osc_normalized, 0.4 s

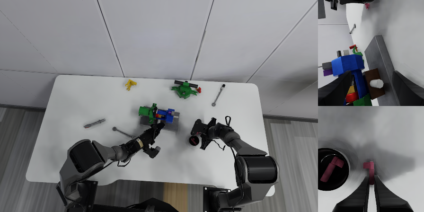R 299 -255 14, 18 15 -97, 92 -37 11, 7. L 302 -30 61, 63 -64 -43, -27 33 -90, 70. Camera 58 -45 958, 38 3 -92, 5 -100 -1

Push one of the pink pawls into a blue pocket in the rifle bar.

[0.232, 0.282, 0.326, 0.105, 0.083, 0.264, 0.94, 0.000, 0.000, 0.000, 0.000, 0.000, 0.000, -0.41]
